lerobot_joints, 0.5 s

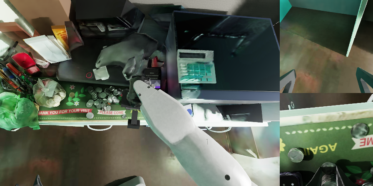R joints -85 -43 92 63 6 44 82, 742 -324 24, 0 1 -100, 44 90 1, 21. L joints -6 9 1 -98 1 40 0, 594 299 -233, 78 8 -62, -1 -99 -14, 89. Torso joints -342. Base. Camera 657 -256 590, 21 -19 -96, -36 -93 10
{"right_j1.pos": -85.5, "right_j2.pos": -43.3, "right_j3.pos": 91.5, "right_j4.pos": 63.1, "right_j5.pos": 6.0, "right_j6.pos": 43.6, "right_j7.pos": 81.6, "right_grip.pos": 23, "left_j1.pos": -6.0, "left_j2.pos": 9.2, "left_j3.pos": 0.8, "left_j4.pos": -97.6, "left_j5.pos": 0.7, "left_j6.pos": 40.5, "left_j7.pos": 0.3, "left_grip.pos": 99, "t1.pos": -342.0, "forward.pos": 0.0, "left.pos": 0.0, "turn_left.pos": 0.0}

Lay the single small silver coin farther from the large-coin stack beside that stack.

{"right_j1.pos": -84.9, "right_j2.pos": -43.3, "right_j3.pos": 91.6, "right_j4.pos": 62.6, "right_j5.pos": 6.9, "right_j6.pos": 43.8, "right_j7.pos": 80.6, "right_grip.pos": 17, "left_j1.pos": -6.0, "left_j2.pos": 9.2, "left_j3.pos": 0.8, "left_j4.pos": -97.6, "left_j5.pos": 0.7, "left_j6.pos": 40.5, "left_j7.pos": 0.3, "left_grip.pos": 99, "t1.pos": -342.0, "forward.pos": 0.0, "left.pos": 0.0, "turn_left.pos": 0.0}
